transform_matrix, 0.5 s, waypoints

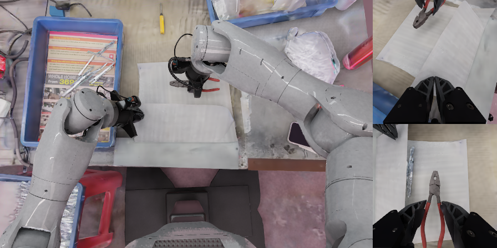R 448 -22 70, 0 21 -98, 100 -3 0, 34. L 352 144 52, 20 -40 -89, -90 -43 -1, 0. Camera 147 1 866, 21 0 -98, -2 -100 0
right matrix: 0.031 1.000 0.005 0.448 0.977 -0.031 0.210 -0.022 0.210 -0.002 -0.978 0.070; gripper: 0.034
left matrix: 0.383 -0.902 0.196 0.352 -0.809 -0.431 -0.401 0.144 0.446 -0.005 -0.895 0.052; gripper: 0.000

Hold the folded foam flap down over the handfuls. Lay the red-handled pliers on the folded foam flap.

right matrix: 0.025 1.000 0.004 0.445 0.977 -0.025 0.211 -0.021 0.211 -0.001 -0.978 0.073; gripper: 0.000
left matrix: 0.386 -0.902 0.194 0.354 -0.807 -0.432 -0.402 0.143 0.447 -0.001 -0.895 0.045
